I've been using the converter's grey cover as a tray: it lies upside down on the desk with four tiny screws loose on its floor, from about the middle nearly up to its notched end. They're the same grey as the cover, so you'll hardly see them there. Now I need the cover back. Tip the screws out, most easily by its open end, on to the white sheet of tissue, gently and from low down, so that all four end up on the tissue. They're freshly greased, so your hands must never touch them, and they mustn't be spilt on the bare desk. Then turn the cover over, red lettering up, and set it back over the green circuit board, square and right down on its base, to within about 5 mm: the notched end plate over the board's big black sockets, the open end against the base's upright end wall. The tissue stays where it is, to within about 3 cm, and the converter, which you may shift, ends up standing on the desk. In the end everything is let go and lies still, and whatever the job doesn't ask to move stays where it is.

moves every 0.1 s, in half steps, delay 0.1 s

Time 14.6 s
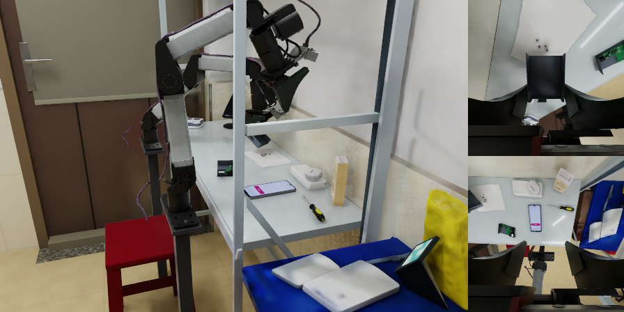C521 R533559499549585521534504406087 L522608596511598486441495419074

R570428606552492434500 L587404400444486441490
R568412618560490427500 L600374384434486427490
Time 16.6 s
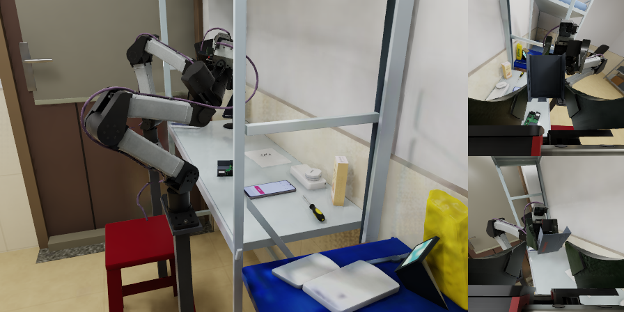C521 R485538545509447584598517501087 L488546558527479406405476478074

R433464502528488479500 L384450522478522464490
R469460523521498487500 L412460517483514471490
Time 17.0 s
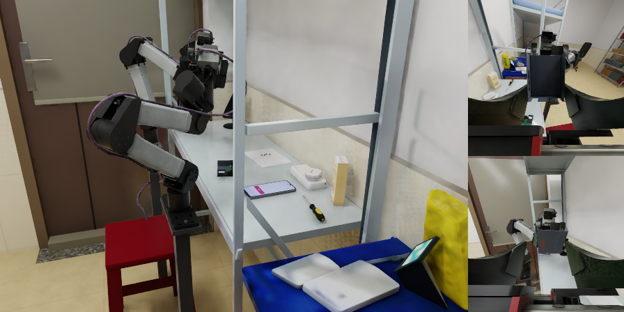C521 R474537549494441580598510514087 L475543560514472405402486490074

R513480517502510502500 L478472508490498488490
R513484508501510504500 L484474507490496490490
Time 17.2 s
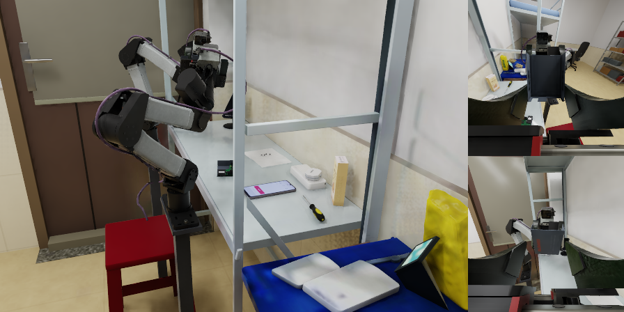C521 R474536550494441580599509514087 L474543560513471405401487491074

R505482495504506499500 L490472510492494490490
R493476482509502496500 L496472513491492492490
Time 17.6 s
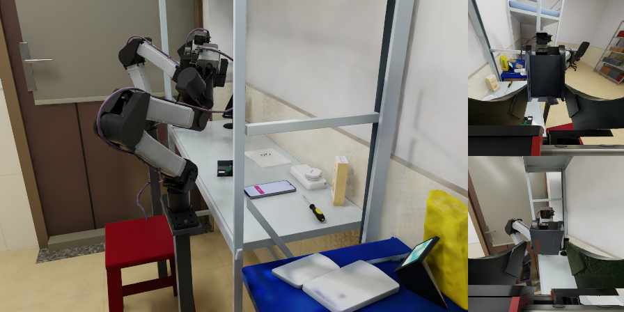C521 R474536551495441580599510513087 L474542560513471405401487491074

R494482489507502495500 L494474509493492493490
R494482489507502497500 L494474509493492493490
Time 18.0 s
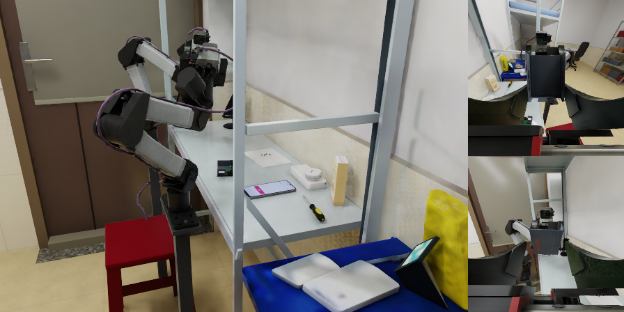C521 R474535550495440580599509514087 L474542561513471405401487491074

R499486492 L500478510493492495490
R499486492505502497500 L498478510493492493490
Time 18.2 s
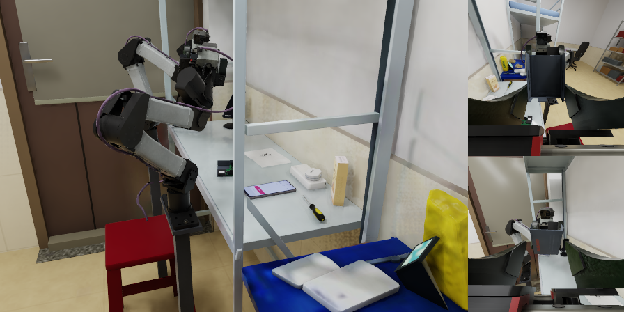C521 R474535550495440580599509514087 L474542561513471405401487491074

R497486491 L499476508493492493490
R497486493 L499476508493494493490
R497486491505502497500 L499476508493492493490
R497486491505502497500 L498476510491492492490
R496484491505502497500 L499476508491492492490
R497486493 L498476510491492492490
R497486493 L498476510491492492490
R499486494 L498476510491492492490
R504486499507504497500 L498476510491492492490
R507486505510508500500 L498476510491492492490
R506472509517508497500 L499478508493492493490
R506460511519510497500 L501480508493494493490
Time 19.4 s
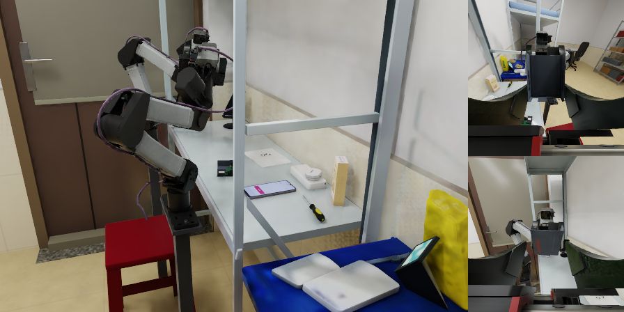C521 R473535551494439579599508514087 L473542561513471405401487491074

R509458516519512497500 L501480508493492495490
R507450516519512497500 L501480508493492495490
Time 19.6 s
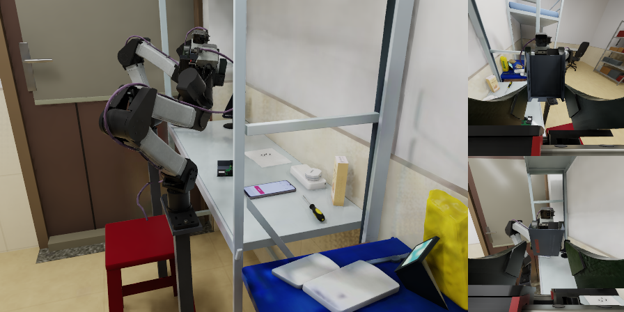C521 R473536554494439579599509514087 L473542561512471405401488491074

R505448517517512497500 L501480506493494495490
R507452519514510499500 L501480506493494495490
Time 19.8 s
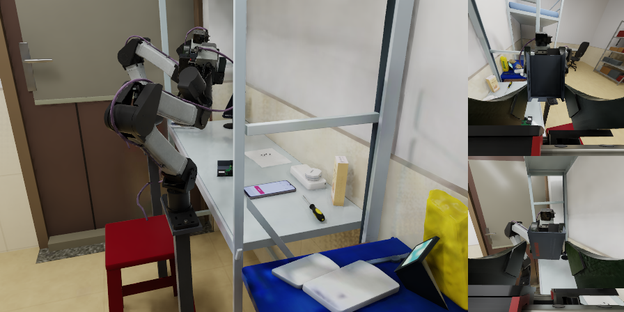C521 R473534556494437578599509514087 L473541561512471405401488491074

R506456513513510498500 L501482506493494495490
R506462509511508498500 L501482506493492495490
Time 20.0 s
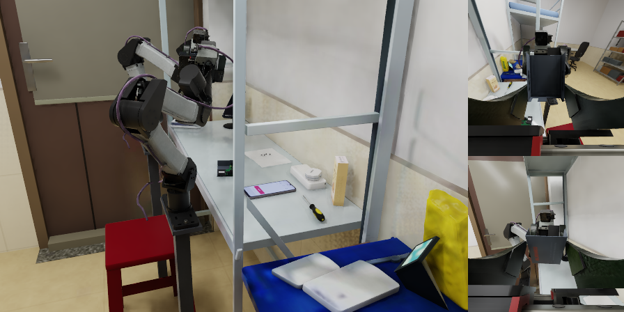C521 R472533558495437578599509514087 L473541561512471405401488491074

R506466499511508498500 L503482507493492495490
R505466493511506498500 L503482507493492495490
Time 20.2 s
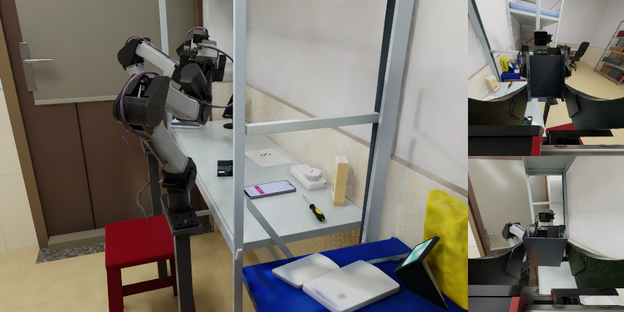C521 R473533560495438578599509514087 L473541561512471405401488491074

R503478492506504499500 L503482509493492495490
R501488492504502501500 L503482509493492495490
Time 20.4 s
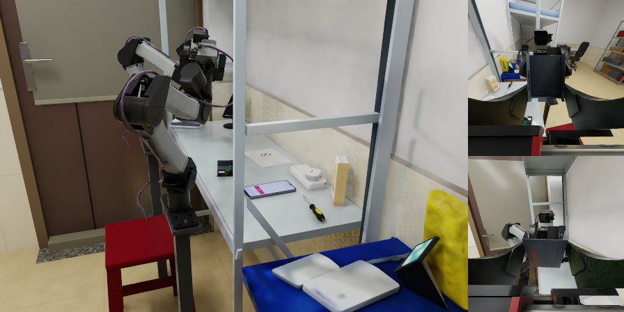C521 R473533560495438578599509513087 L473541561512471405401488491074

R501488492 L503482509493492495490
R501488492 L501482506493494495490
R501488492 L501482506493494495490
R501488492 L501482506493494495490
R501488492 L501482506493494495490
R501488492 L501482506493494495490
R503488492 L501484506495494495490
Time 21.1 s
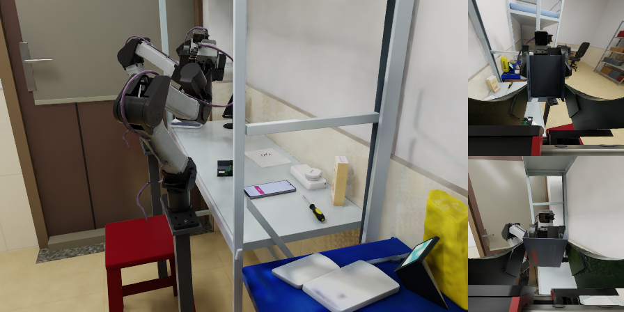C521 R473532560495437578599509513087 L473541561513470405401488490074

R503492494 L501488504495494495490
R504494499 L501488504494496497490
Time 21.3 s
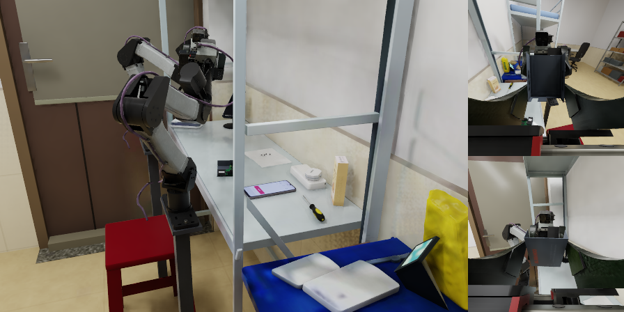C521 R472532559495437577599508514087 L473540561513470406401489490074

R502496498 L501490504496496497490
R504496499 L501492504496496497490
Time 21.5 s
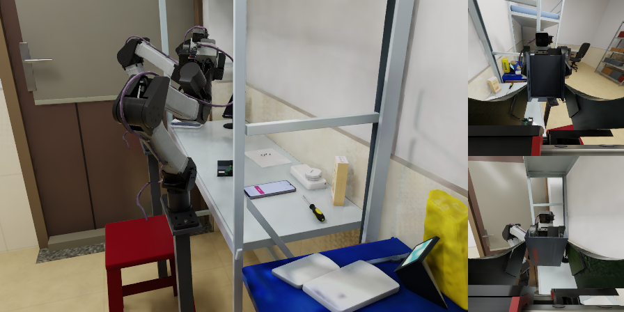C521 R472532559495437577599508514087 L473540561513470406401489490074

R504496499 L501492504496496497490
R504496499 L501492504496496497490
R502496498 L501492504496496497490
R504496499 L501492504496496497490
R502496498 L502492502
R504496501 L502496502
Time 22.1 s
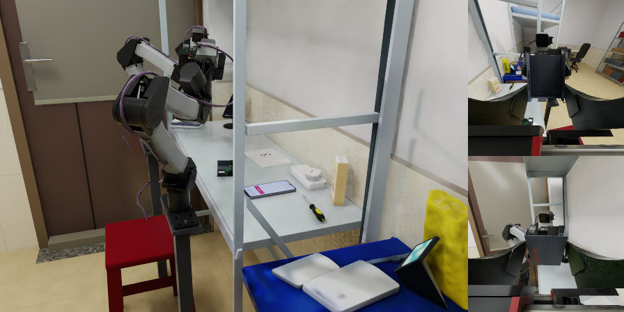C521 R472532559495437577599508514087 L473539561514469406401489489074

R502496500
R504496499
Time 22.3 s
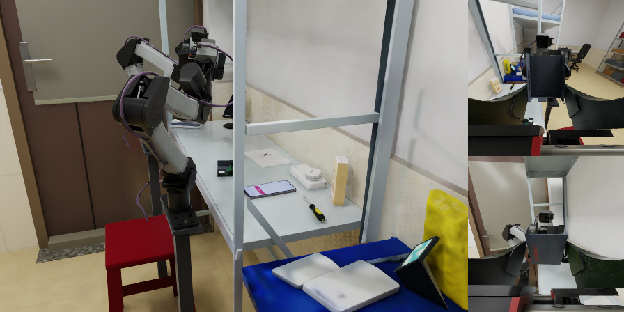C521 R472532559495437577599508514087 L473539561514468406401489489074

R504496499
R504496499
R502496500500502500460
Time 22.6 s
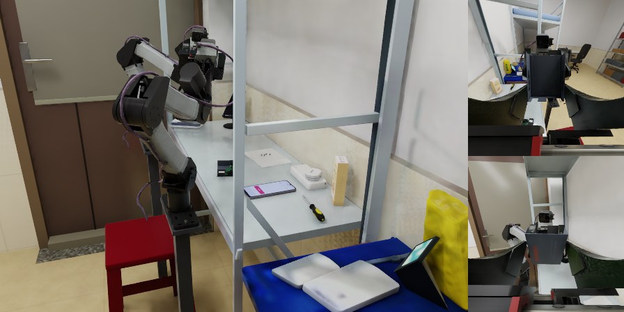C521 R472532559495437577599508514087 L473539561514468406401489488074

R502496500500502500460
R502496498500502500460
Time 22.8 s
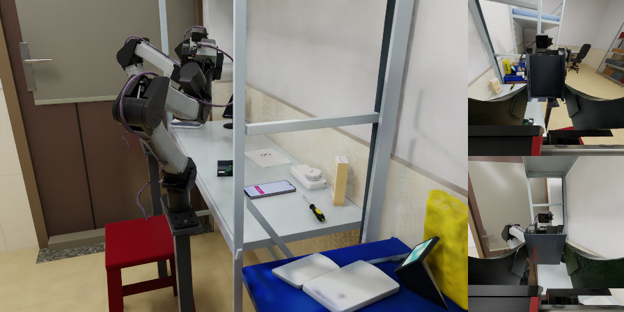C521 R473532559495437577599508513074 L473539561514468406401490489074

R502496498500500500460
R502496498500500500460
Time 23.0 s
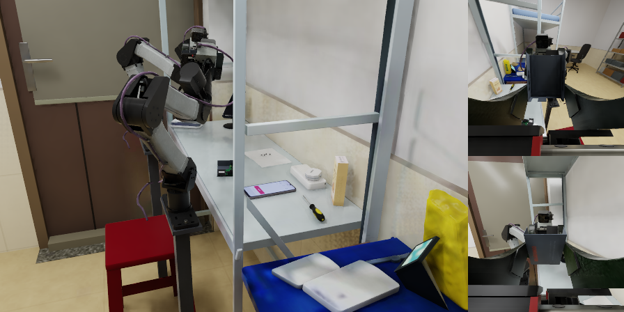C521 R473532559495437577599508513074 L473539561514468406401489489074

R500496500 L502500500500500500514
R500496500 L502500500500500500513
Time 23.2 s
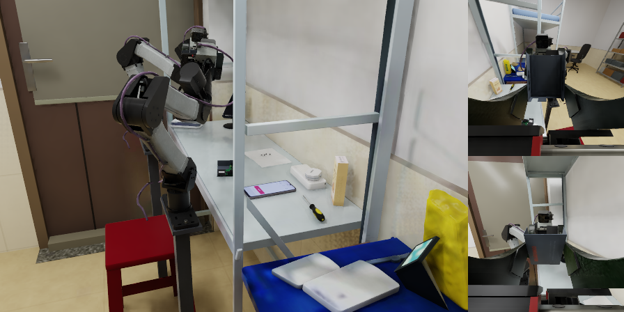C521 R473532559495437577599508513074 L473539561514468406401489489074

R500496500 L502500500500500500513
R500496500
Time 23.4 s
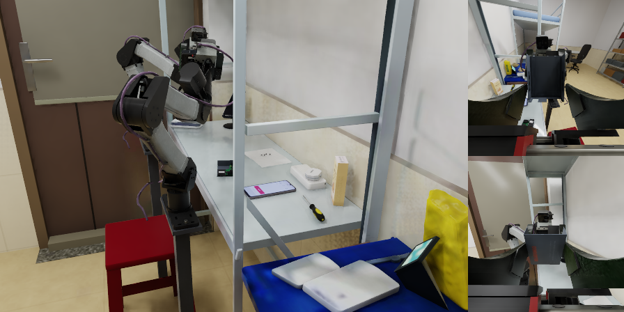C521 R473532559495437577599509513074 L473538562514467407401491488086

R500496500 L500506498
R500494498 L500506498
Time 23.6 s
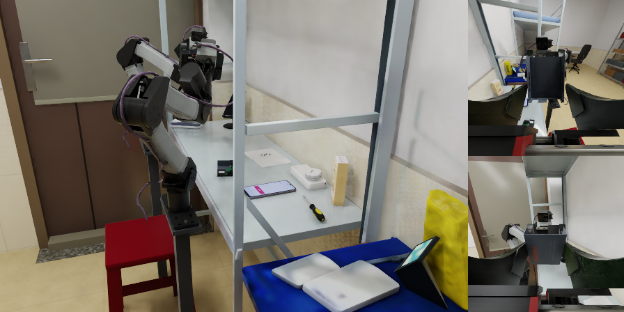C521 R473532560495437577599509513074 L473538562514467407401491488086

R498498500 L487486514498504498500
R498502502498500500490 L473466528497506493500
R513516521489506502490 L470450556498504489500
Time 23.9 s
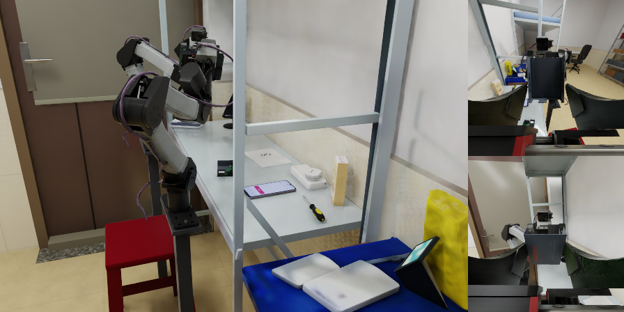C521 R473532560495437578599509513074 L474537563515466407401491487086

R528530537479512504490 L467446571500504488500
R549554557463520503490 L477452581504498489500
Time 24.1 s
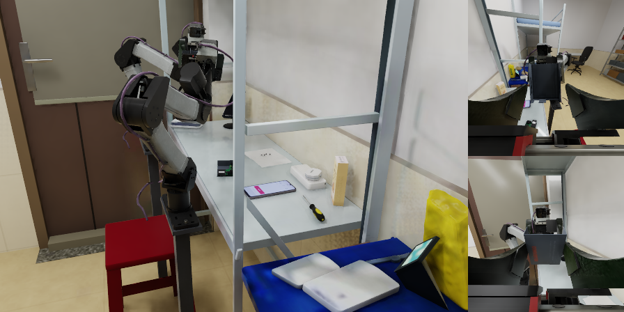C521 R474534561497440580599510512074 L472532570517463409401496484086

R566572573451526503490 L484460580508494489500
R579602579435530501490 L487468563508492491500
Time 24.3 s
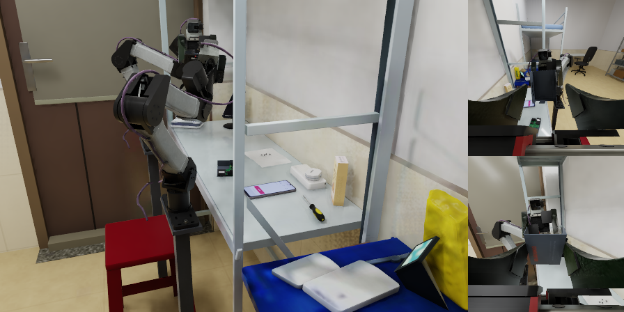C521 R477538566501448586599512507074 L473529578520462410402499479086

R585628580423532500490 L488470547508492491500
R584648564413532499490 L486480520507498495500
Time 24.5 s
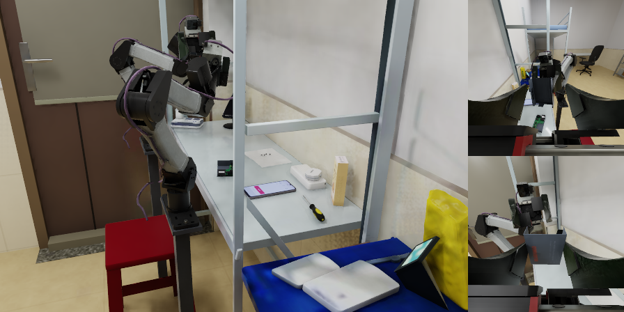C521 R480543571505459591599513501074 L473527582523462410403501475086

R579660547409528496490 L491488506506502499500
R567670520403522495490 L492496497506506503500
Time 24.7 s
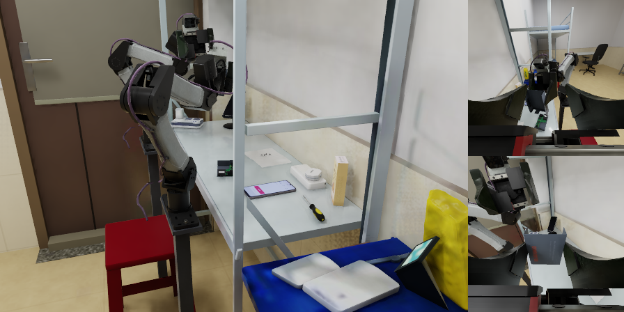C521 R487555577512485598599512490074 L472525584524462411404504472086

R561674501401518495490 L497498495506506503500
R546674472397510494490 L497496495504506503500
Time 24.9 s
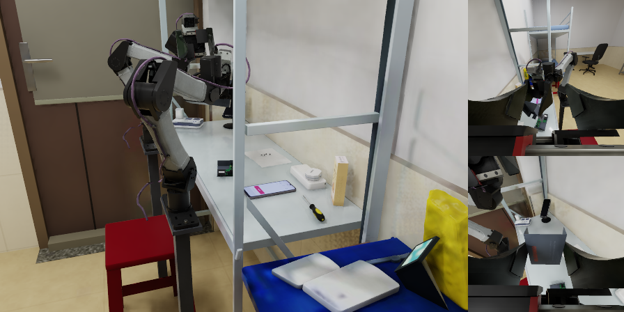C521 R491567579516508598598509483074 L472525584524462411404504473086

R535672451397504494490 L499496496504504503500
R522662423395496497490 L499498496505504505500
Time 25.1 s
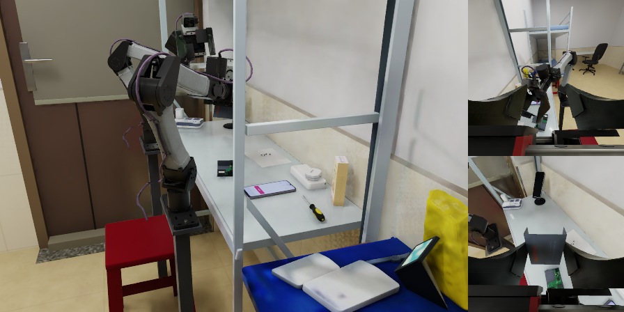C521 R494579577518532593598504480074 L471525584523462411404505473086

R511654404394490499490 L501498496505504505500
R497634382394484503490 L501498496505504505500
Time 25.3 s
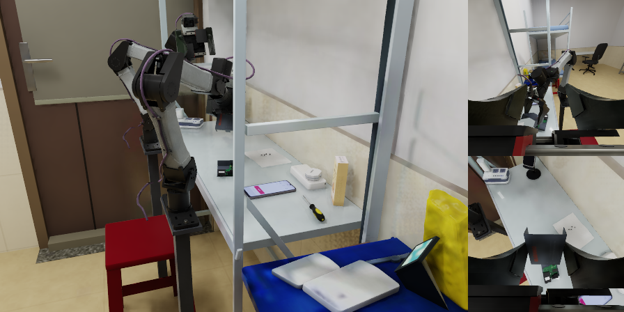C521 R495590572517555582598499480074 L471525584523462411404505473086

R486618365393480507490 L499498496506504503500
R479594358396476512490 L499498496505504505500
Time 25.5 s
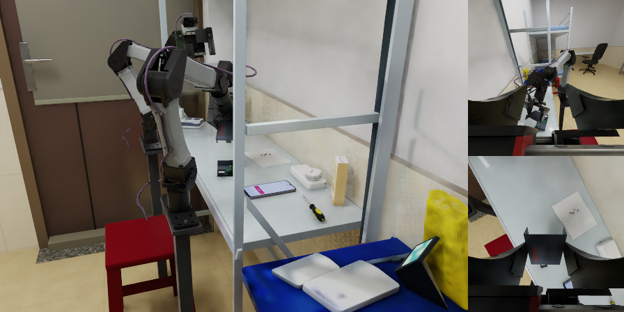C521 R494599564513573567599496485074 L471525584523462411404505473086

R477576356402472515490 L499498496505504505500
R480562383418474514490 L499498496506504503500
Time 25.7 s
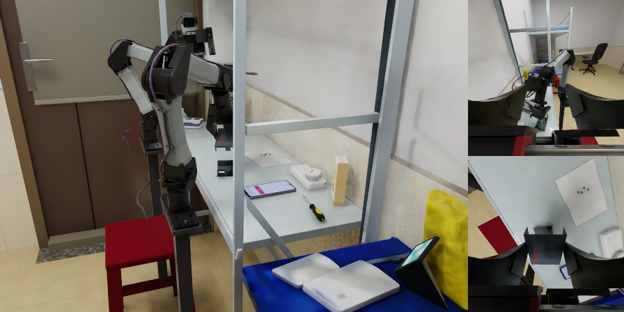C521 R494603558509584553599496490074 L471525584523462411404505473086

R484554408432478514490 L501498496505504505500
R489558449455482510490 L501498496505504505500
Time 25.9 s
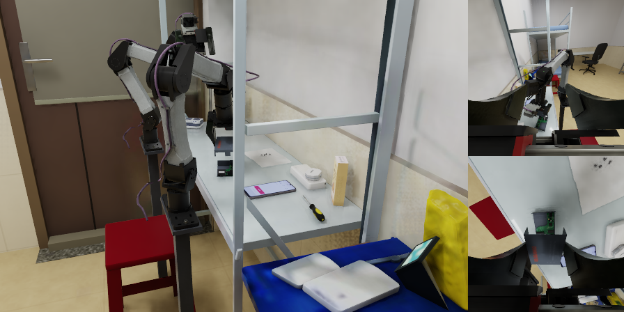C521 R492608550503594534600498497074 L471525584523462411404505473086

R493564481473486505490 L501498496505504505500
R495556495483492503490 L501498496505504505500
